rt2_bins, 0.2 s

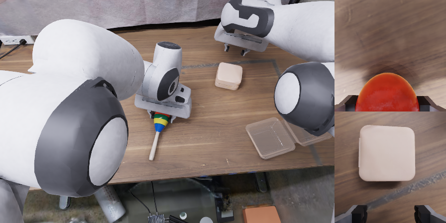R 756 -323 97, -2 10 -100, 34 94 8, 54. L 511 -1 31, -32 12 -94, -34 -94 0, 57. Camera 145 21 736, 48 -6 -87, -9 -100 1

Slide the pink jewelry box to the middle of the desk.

0 128 128 128 128 128 128 75 128 128 128 128 128 128 95
